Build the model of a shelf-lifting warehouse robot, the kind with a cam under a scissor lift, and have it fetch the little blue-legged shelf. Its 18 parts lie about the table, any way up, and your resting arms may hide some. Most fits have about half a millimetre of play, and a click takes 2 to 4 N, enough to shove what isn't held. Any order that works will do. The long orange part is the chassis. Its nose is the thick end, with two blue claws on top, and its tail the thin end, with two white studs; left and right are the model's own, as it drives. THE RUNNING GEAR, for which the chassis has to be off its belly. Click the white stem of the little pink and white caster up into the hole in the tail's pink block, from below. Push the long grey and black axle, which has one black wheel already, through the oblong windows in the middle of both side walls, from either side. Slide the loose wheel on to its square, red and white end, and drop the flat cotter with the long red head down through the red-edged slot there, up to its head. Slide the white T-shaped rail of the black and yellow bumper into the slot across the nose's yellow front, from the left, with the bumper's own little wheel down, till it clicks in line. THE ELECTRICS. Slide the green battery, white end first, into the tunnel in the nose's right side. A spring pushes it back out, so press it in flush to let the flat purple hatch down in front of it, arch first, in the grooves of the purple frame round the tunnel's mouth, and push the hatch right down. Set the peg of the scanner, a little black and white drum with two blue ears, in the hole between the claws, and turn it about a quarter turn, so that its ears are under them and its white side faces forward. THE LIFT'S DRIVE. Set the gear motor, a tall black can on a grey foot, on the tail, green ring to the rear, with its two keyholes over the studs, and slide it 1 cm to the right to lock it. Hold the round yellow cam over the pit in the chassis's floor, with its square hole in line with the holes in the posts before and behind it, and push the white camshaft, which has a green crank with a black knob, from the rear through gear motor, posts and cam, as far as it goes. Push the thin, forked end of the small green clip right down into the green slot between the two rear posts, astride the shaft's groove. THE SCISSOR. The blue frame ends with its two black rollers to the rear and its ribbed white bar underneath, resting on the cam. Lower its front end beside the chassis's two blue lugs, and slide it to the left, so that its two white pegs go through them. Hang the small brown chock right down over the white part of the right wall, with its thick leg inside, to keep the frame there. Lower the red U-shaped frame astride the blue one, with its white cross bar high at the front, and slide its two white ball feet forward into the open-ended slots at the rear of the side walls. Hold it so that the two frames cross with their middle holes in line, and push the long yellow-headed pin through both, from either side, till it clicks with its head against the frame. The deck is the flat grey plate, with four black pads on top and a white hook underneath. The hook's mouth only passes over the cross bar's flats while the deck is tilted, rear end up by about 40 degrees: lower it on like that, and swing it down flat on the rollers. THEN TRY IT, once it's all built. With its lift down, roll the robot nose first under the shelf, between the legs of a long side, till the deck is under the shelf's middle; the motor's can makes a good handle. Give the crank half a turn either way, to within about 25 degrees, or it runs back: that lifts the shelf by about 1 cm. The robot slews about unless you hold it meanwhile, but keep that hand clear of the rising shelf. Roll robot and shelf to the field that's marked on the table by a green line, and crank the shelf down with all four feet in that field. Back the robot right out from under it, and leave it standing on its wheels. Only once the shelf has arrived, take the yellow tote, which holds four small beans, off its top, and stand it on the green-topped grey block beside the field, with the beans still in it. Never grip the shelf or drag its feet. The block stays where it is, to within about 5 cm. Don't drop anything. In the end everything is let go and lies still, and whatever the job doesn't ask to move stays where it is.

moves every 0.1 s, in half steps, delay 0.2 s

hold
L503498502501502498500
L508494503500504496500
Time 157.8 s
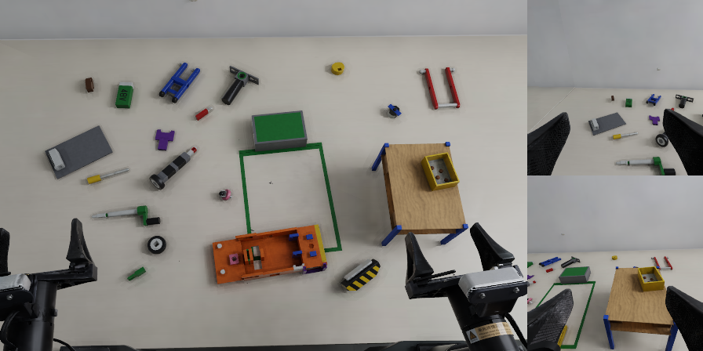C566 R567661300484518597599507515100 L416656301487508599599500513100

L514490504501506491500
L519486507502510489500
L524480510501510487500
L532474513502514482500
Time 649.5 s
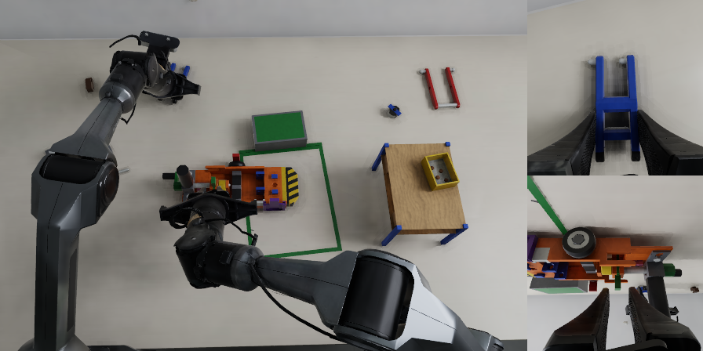C566 R475693329496570571400500495021 L447709399508589544598502478042

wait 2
R516498512500504500500 L500492500
R531494526500510500500 L499484502
R549490539500514500500 L509462494502506501490
R566486550500518500500 L519440488503512502490
R575486554500520500500 L530422478506520506490
R578486556500522500500 L537414471507524507490
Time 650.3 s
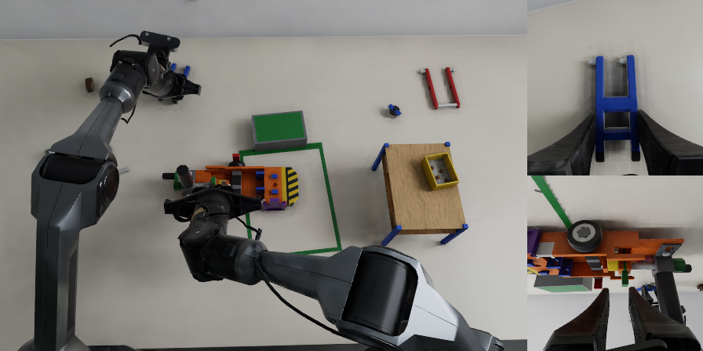C566 R478692333499570571400500498021 L448708398508589544597502477042

R578486556500522500500 L541416464506528506490
R557490537500516500500 L528444473504520505490
R558490536500516500500 L526446469504520505490
R563490539500518500500 L529444461504520505490
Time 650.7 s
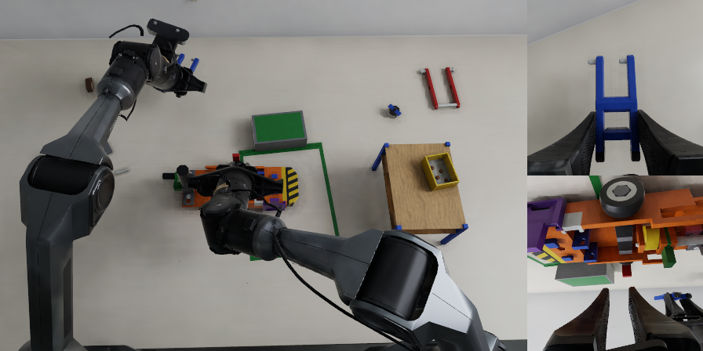C566 R489689341506570571400500509021 L453695394511588546594507466042

R575486549498520499500 L536432457504524505490
R561490538498516499500 L530444471506518501490
R562490536498516499500 L527444467506520501490
R563490539498518499500 L527444456505522503490
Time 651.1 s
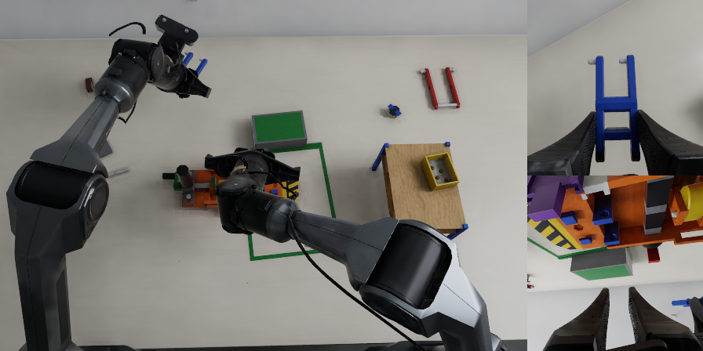C566 R498687348513569571402499518021 L458687389513587547589511456042

R573488545498520499500 L532436449507526504490
R558490536498516499500 L528448466506520501490
R557486537499516502500 L528448463508520503490
R560484540501518503500 L527448453507522504490
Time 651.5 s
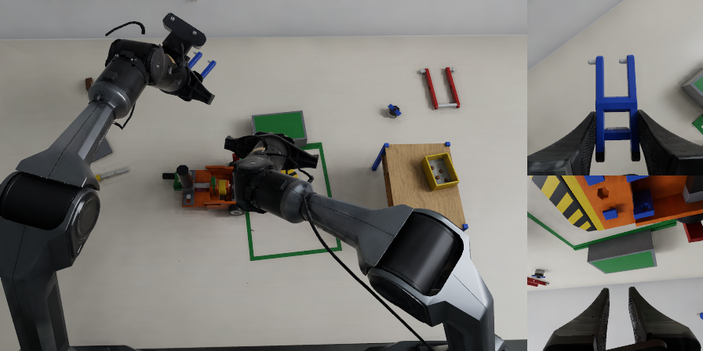C566 R507686354520570569404501527021 L462679382516586548583514446042

R569482548501520503500 L530440441509526505490
R555486536499516502500 L524452458508520503490
R551486532499514502500 L523452455508520503490
R551488532499514502500 L521454447508522503490
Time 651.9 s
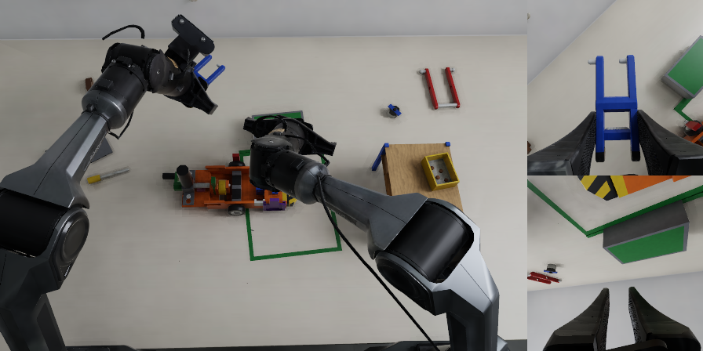C566 R517684361526569567406500535021 L466671374519585548575519437042

R558486536499518502500 L525446438509526505490
R558486536499518502500 L527442430511530505490
R551492532498514499500 L526444427511530505490
R545498526498512499500 L523450425511530505490
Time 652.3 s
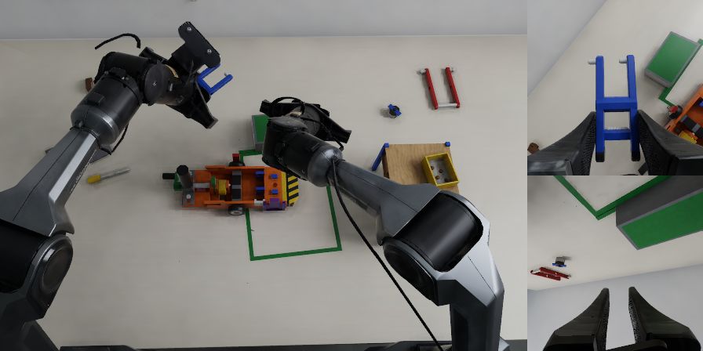C566 R524681367530569566409499542021 L469664366523584549566524429042

R530504516497508501500 L520454423511530505490
R516506508497506501500 L516456421511530505490
R508508503 L517458423511530505490
R504508500 L515462422513530506490
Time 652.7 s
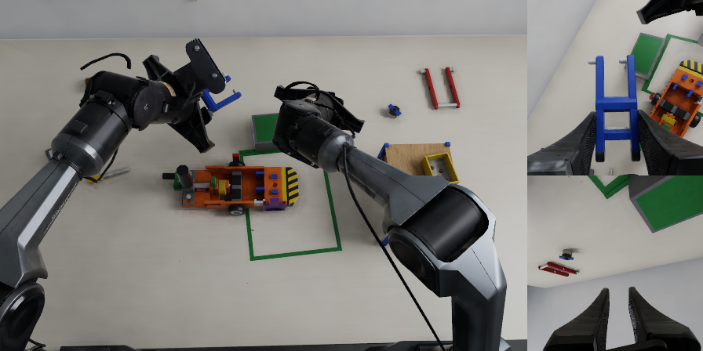C566 R530679371534569564412500547021 L472657353527582549552531420042

R504508500 L511466417513530506490
R504508500 L509472421511528505490
R504506500 L511480422510530504490
R504504500 L513486419509532505490
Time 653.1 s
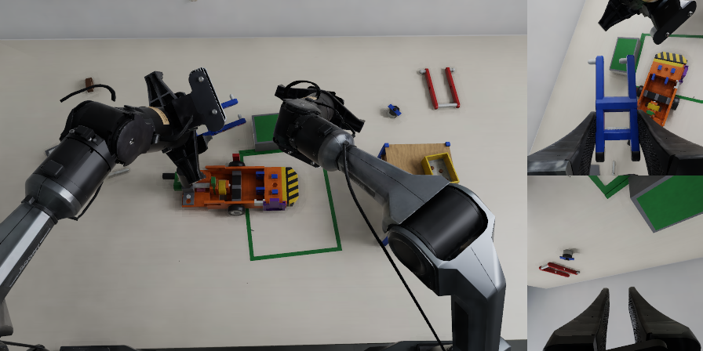C566 R530680371534569563412500548021 L474651339532580550536538415042

L514492428507530504490
L525508433497532505490
L537524433490532505490
L534526446488526504490
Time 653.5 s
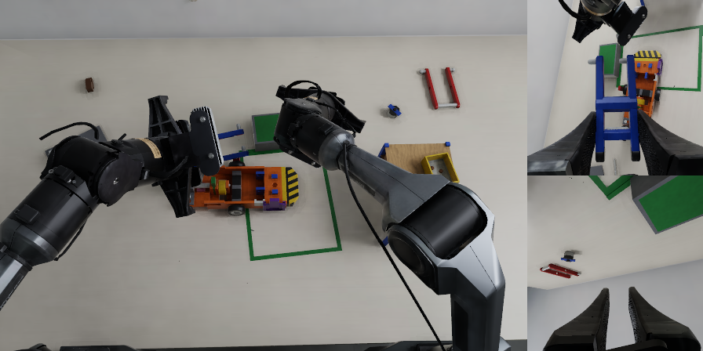C566 R531680371535570563413500548021 L475650327538579548520544412042

L540532447481528505490
L546536448478530505490
L541532457479524503490
L545536455476526504490
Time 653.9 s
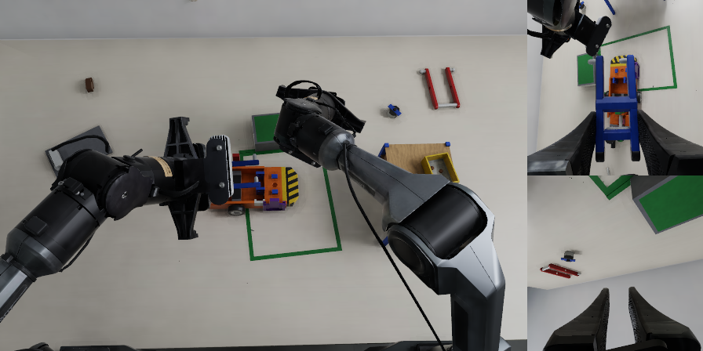C566 R531680371535570563413500548021 L481654319541583537505538408042

L548536452475528503490
L541530460480524502490
L545530455477528502490
L549532448476530501490
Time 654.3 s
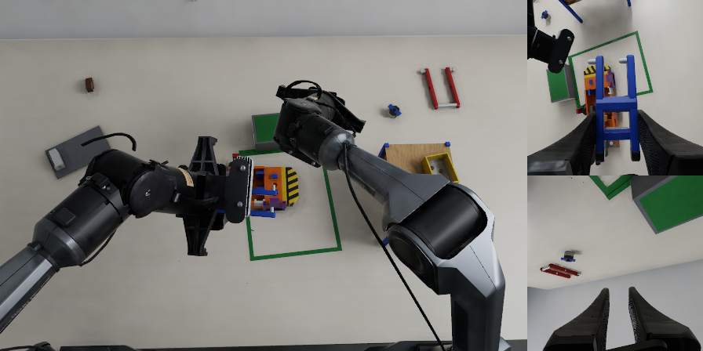C566 R531680371535570563413500548021 L487660311543588521490527404042

L539526456478524501490
L543532454478522501490
L548536452477522500490
L554538451475522499490
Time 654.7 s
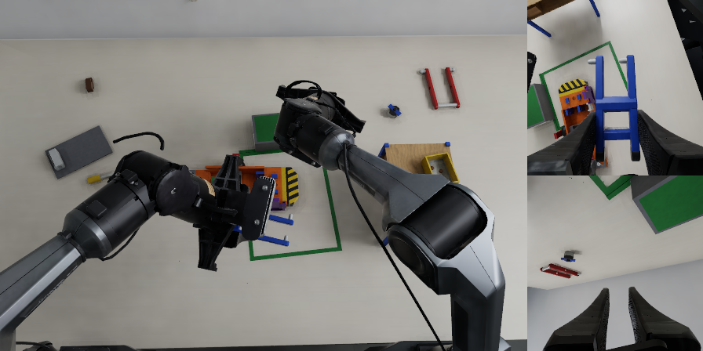C566 R531680371535570563413500548021 L493666304543590506476517404042

L557546460477514495490
L559554469480502495490
L562560475483496494490
L560570487487486494490
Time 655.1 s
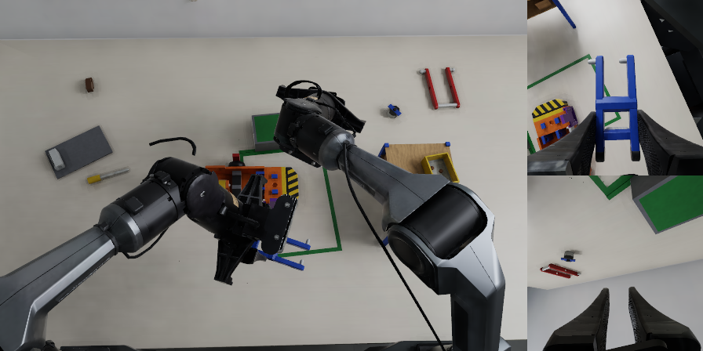C566 R531680371535570563413500548021 L501673297542590492468507406042

L554578496489478495490
L548582502490472496490
L533556504492478497490
L527556502494476501490
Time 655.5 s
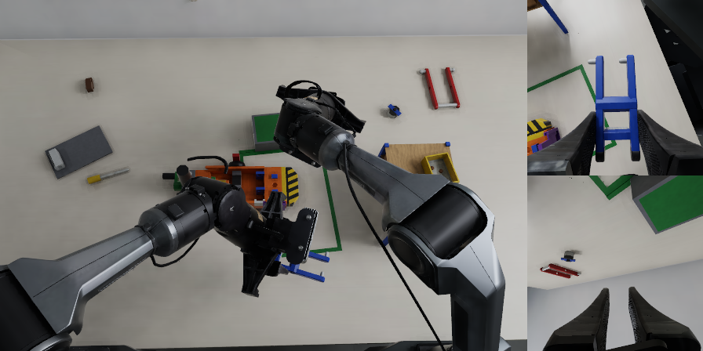C566 R531680371535570563413500548021 L509684295545589490473502404042

L525566501494474501490
L528582501494470501490
L519562500494478501490
L513558501496480502490
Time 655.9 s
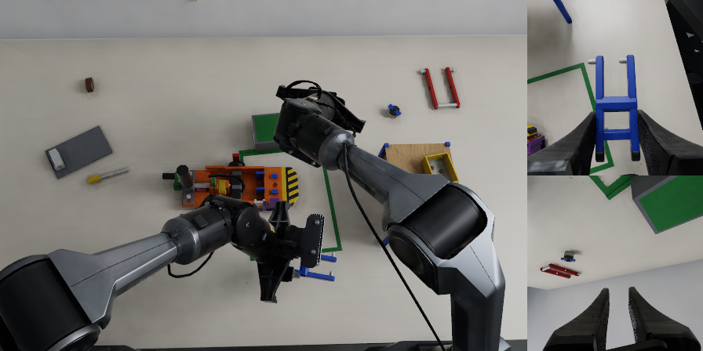C566 R531680371535570563413500548021 L514695295545589494485501401042

L510560504498482503490
L507556504497486501490
L503544499497490501490
L503524499
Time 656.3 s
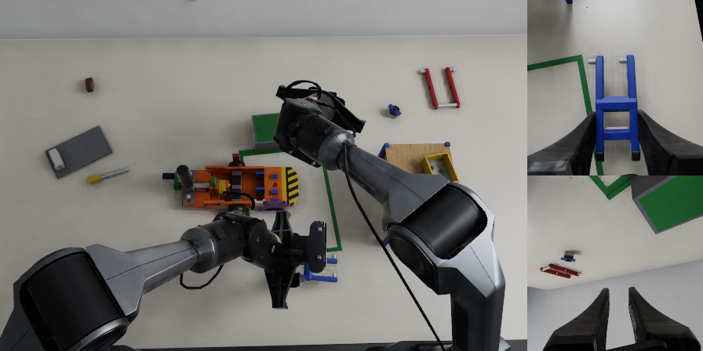C566 R531680371535570563413500548021 L516704295544590499495501400042

L502512501
L502508501497500501516
L500506500497500501516
L501506498497500501514
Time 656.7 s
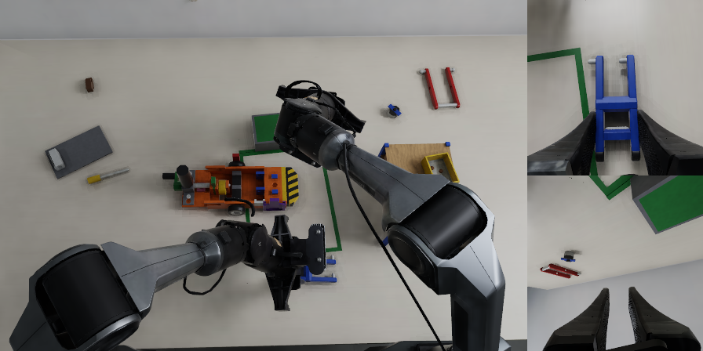C566 R531680371535570563413500548021 L516708295544590500498501400042

L501506498
L501504498
hold
hold
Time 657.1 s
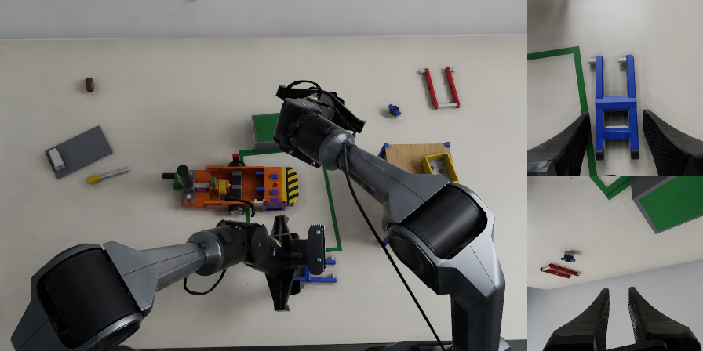C566 R531680371535570563413500548021 L516709295543590500498501400056

L500494500
L498488503498498499500
L486468503
L476446501
L468444511502496497500
L462458516502494497500
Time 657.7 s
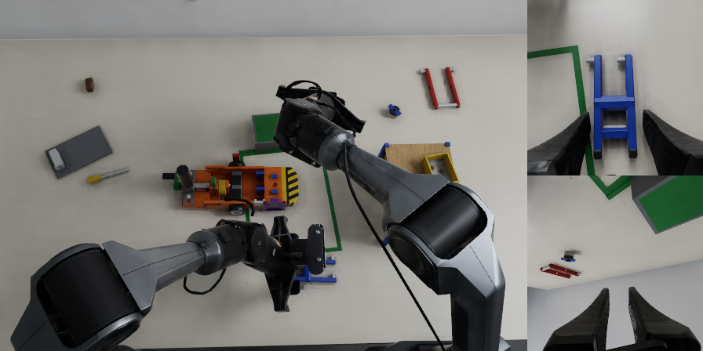C566 R531680371535570563413500548021 L515707295544590499498499400056

L449476522501490498500
L438484528501486498500
L452488520501490498500
L454494517500490500500
